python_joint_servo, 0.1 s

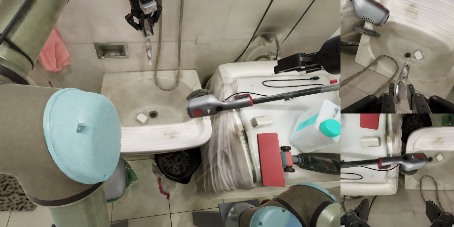R joints -72 -53 -113 -76 80 17, 372 -370 420, 49 -1 -87, 0 100 -1, 88. L joints -101 -121 -56 -87 84 -33, 693 2 309, 9 -12 -99, -36 92 -15, 23. Camera 80 6 757, 48 -10 -87, -11 -99 6
right.servo_j([-1.253, -0.918, -1.968, -1.335, 1.404, 0.289])
right.gripper.move(0.088)
left.servo_j([-1.769, -2.107, -0.972, -1.515, 1.466, -0.571])
left.gripper.move(0.023)

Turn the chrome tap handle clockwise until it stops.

left.servo_j([-1.769, -2.100, -1.008, -1.485, 1.457, -0.505])
